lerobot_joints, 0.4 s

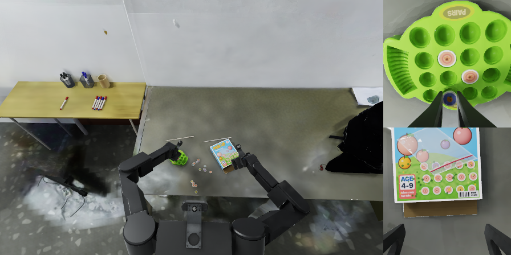R joints -41 49 54 -94 -61 -10 62, 483 -269 112, 38 19 -90, 43 -90 -1, 85. L joints 65 -25 -92 64 79 12 -67, 527 162 32, 3 -1 -100, -50 -86 -1, 15. Camera -82 -12 1330, 56 4 -83, 4 -100 -2
{"right_j1.pos": -41.4, "right_j2.pos": 49.5, "right_j3.pos": 54.2, "right_j4.pos": -94.0, "right_j5.pos": -61.3, "right_j6.pos": -9.8, "right_j7.pos": 62.1, "right_grip.pos": 85, "left_j1.pos": 64.9, "left_j2.pos": -25.2, "left_j3.pos": -92.5, "left_j4.pos": 64.0, "left_j5.pos": 78.6, "left_j6.pos": 11.5, "left_j7.pos": -66.7, "left_grip.pos": 15}

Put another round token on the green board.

{"right_j1.pos": -41.4, "right_j2.pos": 49.5, "right_j3.pos": 54.2, "right_j4.pos": -94.0, "right_j5.pos": -61.3, "right_j6.pos": -9.8, "right_j7.pos": 62.1, "right_grip.pos": 86, "left_j1.pos": 64.7, "left_j2.pos": -24.6, "left_j3.pos": -92.5, "left_j4.pos": 63.0, "left_j5.pos": 78.5, "left_j6.pos": 10.8, "left_j7.pos": -66.5, "left_grip.pos": 1}
